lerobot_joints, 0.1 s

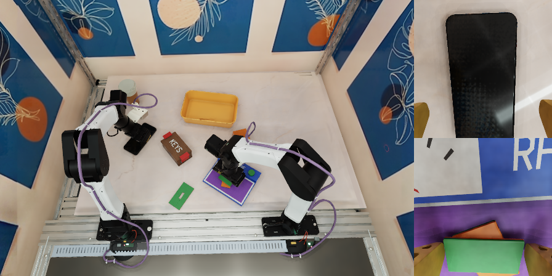R joints 50 98 59 -50 0 89, 192 -87 30, 0 1 -100, -65 -76 -1, 65. L joints 2 107 76 -47 8 32, 390 298 61, 21 -13 -97, -51 -86 0, 93. Camera -172 -12 961, 51 0 -86, -2 -100 -2
{"right_j1.pos": 49.7, "right_j2.pos": 98.3, "right_j3.pos": 59.2, "right_j4.pos": -49.8, "right_j5.pos": 0.4, "right_j6.pos": 89.2, "right_grip.pos": 70, "left_j1.pos": 2.2, "left_j2.pos": 106.5, "left_j3.pos": 76.4, "left_j4.pos": -46.9, "left_j5.pos": 8.1, "left_j6.pos": 32.1, "left_grip.pos": 100}

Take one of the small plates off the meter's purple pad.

{"right_j1.pos": 49.7, "right_j2.pos": 99.4, "right_j3.pos": 60.0, "right_j4.pos": -50.2, "right_j5.pos": 0.3, "right_j6.pos": 89.2, "right_grip.pos": 57, "left_j1.pos": 2.2, "left_j2.pos": 106.5, "left_j3.pos": 76.4, "left_j4.pos": -46.9, "left_j5.pos": 8.1, "left_j6.pos": 32.1, "left_grip.pos": 100}
